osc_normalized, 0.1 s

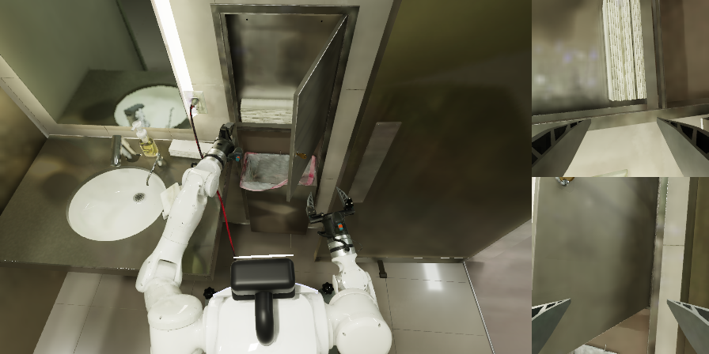R 421 -201 211, 96 18 20, 17 -98 8, 84. L 703 116 210, 92 -29 -25, -24 8 -97, 70. Camera -110 -8 1101, 56 0 -83, -3 -100 -2

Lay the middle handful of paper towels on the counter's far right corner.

[0.000, 0.000, 0.000, 0.000, 0.000, 0.000, -0.98, 0.036, -0.075, -0.019, 0.000, 0.000, 0.000, -0.64]
